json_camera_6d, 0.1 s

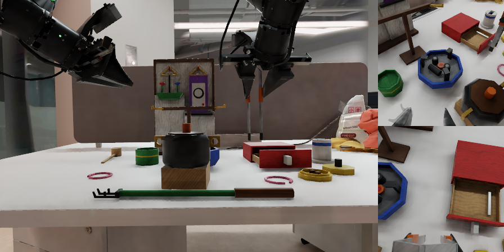R 136 -68 484, -6 69 72, 99 -3 10, 32. L -125 -83 440, 65 39 65, 70 1 -71, 28. Camera 118, -2 -100 -3
{"right": {"position": [0.136, -0.068, 0.484], "rotation": [-0.092, -0.723, 0.685, 0.994, -0.027, 0.105], "gripper": 0.032}, "left": {"position": [-0.125, -0.083, 0.440], "rotation": [0.282, -0.921, 0.268, 0.702, 0.008, -0.713], "gripper": 0.028}}

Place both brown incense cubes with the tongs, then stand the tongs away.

{"right": {"position": [0.165, -0.057, 0.472], "rotation": [-0.098, -0.724, 0.683, 0.992, -0.021, 0.121], "gripper": 0.029}, "left": {"position": [-0.125, -0.083, 0.441], "rotation": [0.283, -0.921, 0.268, 0.702, 0.008, -0.712], "gripper": 0.028}}
